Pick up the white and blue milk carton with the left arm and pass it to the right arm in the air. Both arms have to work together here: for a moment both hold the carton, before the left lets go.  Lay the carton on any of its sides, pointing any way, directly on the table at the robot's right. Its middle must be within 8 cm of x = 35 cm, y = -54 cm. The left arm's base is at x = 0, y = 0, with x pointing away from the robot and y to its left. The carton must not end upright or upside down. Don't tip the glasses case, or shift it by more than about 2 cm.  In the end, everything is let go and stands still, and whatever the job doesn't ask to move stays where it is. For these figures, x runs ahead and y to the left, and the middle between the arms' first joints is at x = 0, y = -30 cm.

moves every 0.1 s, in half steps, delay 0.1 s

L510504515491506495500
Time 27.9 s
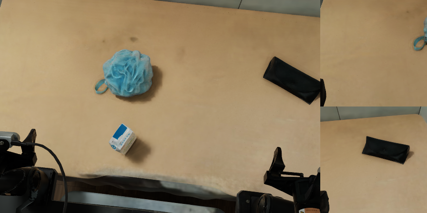C574 R577674271520553582597498478099 L416677283502562579600502496099

L517510530481512488500
L552522553464524486500
L580530572456530485500
L576532554461526490500
L570522537475522495500
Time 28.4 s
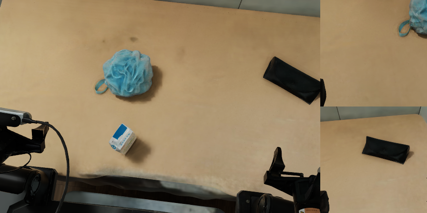C574 R577674271520553582597498478099 L424683291515577562599494484099

L561506522492516499500
L585516527490516503500
L613530520489520507500
L635544504485526510500
L636550475489530511500
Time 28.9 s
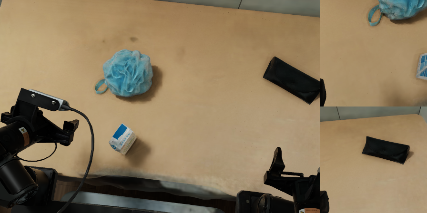C574 R577674271520553582597498478099 L441689294522586546594493467099

L632554456491532511500
L613550446495528509500
L597546443499526508500
L569534452500518504500
L550524462500514502500
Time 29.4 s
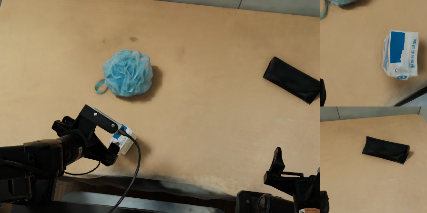C574 R577674271520553582597498478099 L463701284522591535585500448099

L530512479500508500500
L517504492
L512500499
L510498499
L508500499
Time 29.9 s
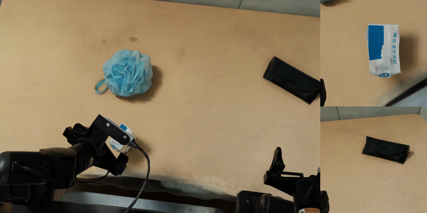C574 R577674271520553582597498478099 L467703281522591534583501444099

L508500499
L508498499
L506498499
hold
hold
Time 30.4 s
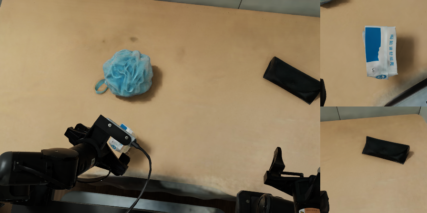C574 R577674271520553582597498478099 L468703281522591534583501444099

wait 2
L511520509
L522538518500498500500
L527558525
L523572530
L515570527
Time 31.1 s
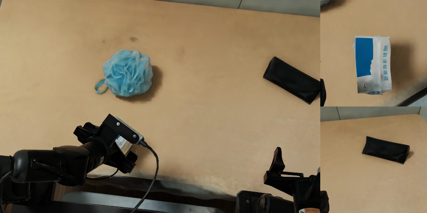C574 R577674271520553582597498478099 L473709283523591534583500443099

L509560523
L504542518500498502460
L499530512500498502460
L495518509500498502460
L490510505500498502460
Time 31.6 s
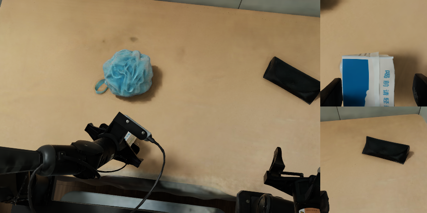C574 R577674271520553582597498478099 L476719287523591535582501443060

L488506503500498502460
L490506501498498502461
L490506501498498502462
L488506501498498502463
L490506499
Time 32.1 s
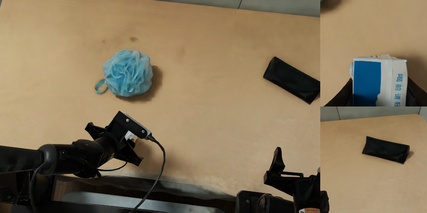C574 R577674271520553582597498478099 L476719288523591535583501444037

L492506499
L492504499
L492504499
L492504499
L494504499
L494504499
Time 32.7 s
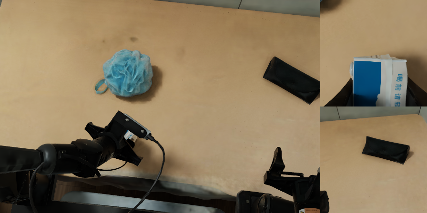C574 R577674271520553582597498478099 L476719288523591535583500444037

L494504499
L494504499
L494504499
L496504498
L496502498
L496502500
L496502500
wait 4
R489500509492490499500 L503476508500496502490
R478498518486480498500 L508448515498492502490
R458496537475460495500 L523436510476486505490
R443492548469448495500 L545426507458482502490
R434492559469438495500 L585426501444488486490
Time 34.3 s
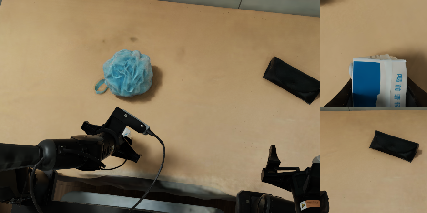C574 R573674274510561579599495491099 L473717288513595527587502450037

R430492564470434497500 L608438498441492472490
R431494570474432501500 L625442517445494458490
R430492576478432504500 L635442538450494449490
R429496584485432508500 L638434570461490438490
R427500586487432511500 L637426594471488433490
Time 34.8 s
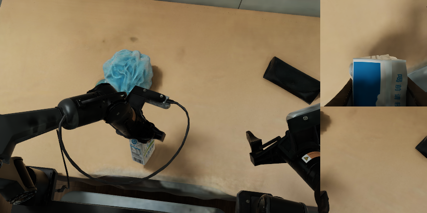C574 R559673288477576561593498537099 L491711288528595486589469466037

R426508596492430517500 L621422620485482431490
R425514607496430521500 L609420637493480430490
R426526615503434526500 L586420650501476434490
R426536619507438529500 L571420657505474437490
R437542607511448527500 L550424646512476446490
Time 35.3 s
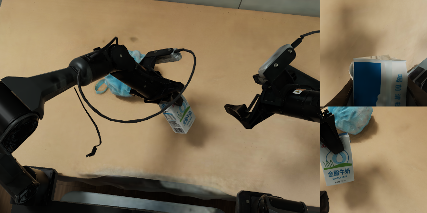C574 R545678309443574536565514574099 L511705311565573481572432487037

R446542596513458527500 L536426633515478454490
R459534571512472519500 L525432604516484464490
R469526552510482515500 L521434580515488470490
R481512528507490509500 L517440550514494478490
R490502515505494506500 L517442530512500485490
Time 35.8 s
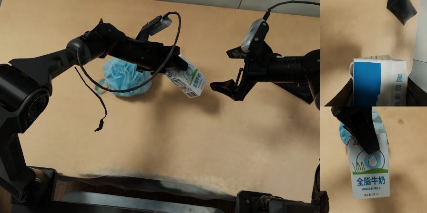C574 R536687325427563525545517588099 L514703332581558494558419496037

R495498507 L516444520513502489490
R496496504 L516444516513502491490
R496496502 L516444514511502491490
R496498502 L514444515511502491490
R496498500 L511452511509502491490
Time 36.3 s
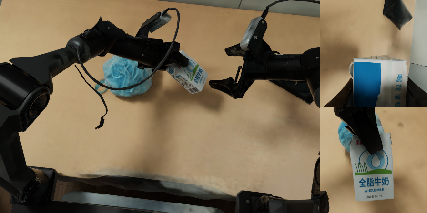C574 R536687326426562525544516589099 L515701335583556496556417495037

R496498498 L506464503505502493490
R498498498 L504478500
L502490498
hold
hold
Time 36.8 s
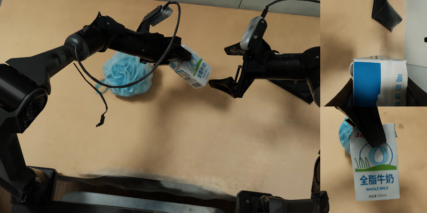C574 R536687327425562525543516589099 L516696336584554496553416492037

hold
hold
R482518502
R466538506
R449556512502500500500
R443568516
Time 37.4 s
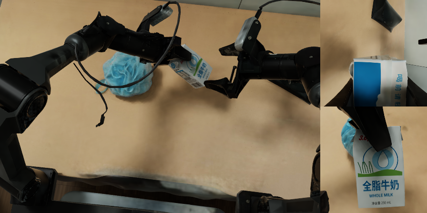C574 R532689327424561524541516590099 L516696336584554497553416491037

R448562518
R456552519
R471536515
R483526510
R495518507500502496460
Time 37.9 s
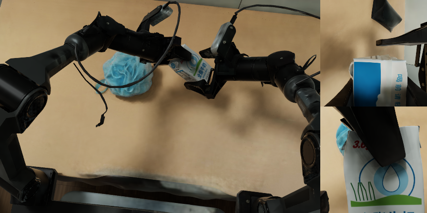C574 R521699330424560524541516590099 L516696336584554497553416491037

R498514504500502496460
R502510504500502496460
R502506502500502498460
R502504502502502498460
R502504502502502498460
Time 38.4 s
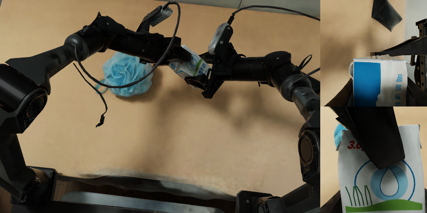C574 R520701330424561524541516590065 L516696335584554496553416492037

R502506502502502498460
R502506502
R502504502
R502504500
R502504500
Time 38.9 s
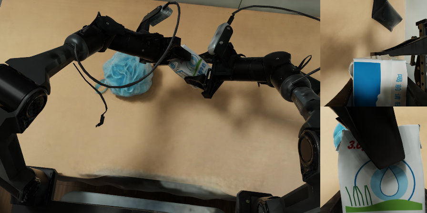C574 R520701330424561524541516590065 L516696335584554496553416491037

R502504500
hold
L502498502500500500530
L502498502500500500530
L502498502500500500525
R498490498 L498506498502502502507
R496488498 L496510498
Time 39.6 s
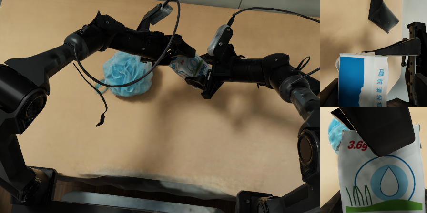C574 R521703331426562526543515589065 L517694336585552497552415493066

R496490498 L496510498
R496490498 L498510498
R498490500 L486502500
R498492502 L474494501
R510500497495502494490 L448476502505504506500
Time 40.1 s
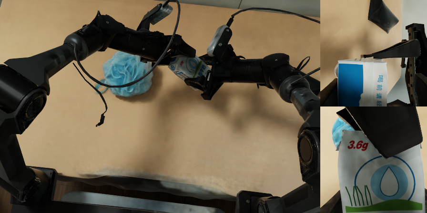C574 R520702330425562524542516589065 L516694336585552497552415492066

R521508490491506487490 L426462502507504507500
R556528478483520470490 L410456502514506515500
R587544469477532456490 L403454498518506520500
R619562469476542448490 L411466497523508528532
R636572471480548446490 L419478499526506531532
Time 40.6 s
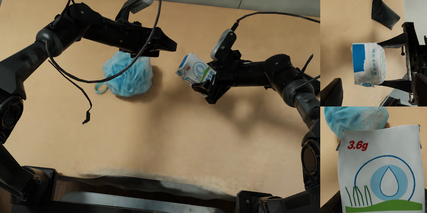C574 R528706325438575522551518584065 L502684336582558499557420480073

R638584477488546449490 L438488501523504528519
R635592482495542454490 L452492507518502522500
R607592486498532466490 L471498509509500513500
R582590491501522474490 L485502508505498508500
R554576494502514482490 L491502507
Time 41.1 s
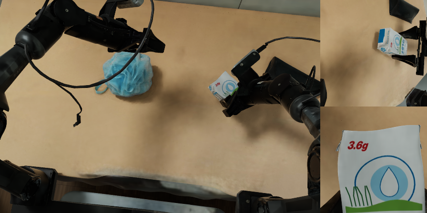C574 R551722318468591525574508567065 L493680335573568504566432467098

R538562496502508486490 L493502507
R526542499503506490490 L493502509
R522530502503506492490 L493504509
R518518502503506494490 L495504509
R516512500501504494490 L497502506
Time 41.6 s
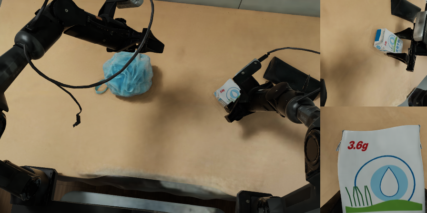C574 R556732317474593526577504564065 L492680336572569504566433466098

R514510500501504494490 L496502504
R514510500501504494490
R514508500501504494490
R514508500501502494490
R510506499
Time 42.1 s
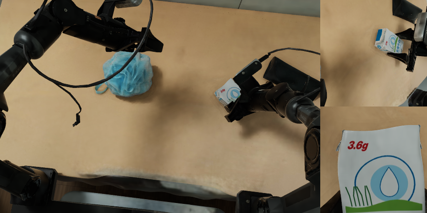C574 R556732318475593526577503563065 L492680336572569505567433467098

R508506497
R504504498
hold
hold
hold
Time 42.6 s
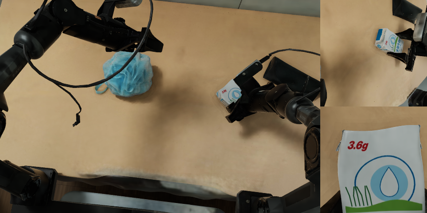C574 R557733317476593527578502563065 L492680336572569505567433467098

R500498500502500500535
R500496500500500500535
R504484496500500500528
R505472491500502502509
R510428483
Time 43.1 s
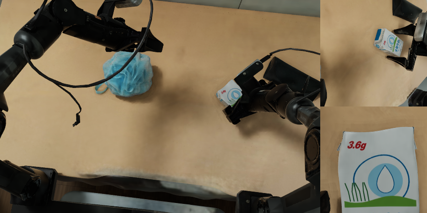C574 R558732318478593528578500562098 L492680336572569505567433467098

R511392473
R509386473
R508398479
R504440485
R501472490
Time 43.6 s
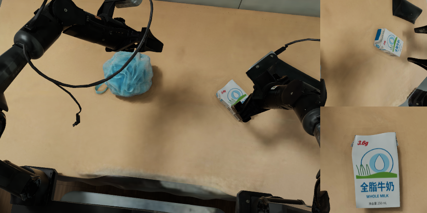C574 R560713315477593529578500562098 L492680336572569505567433467098

R499492492
R499496494
R498496496
R498496498
hold
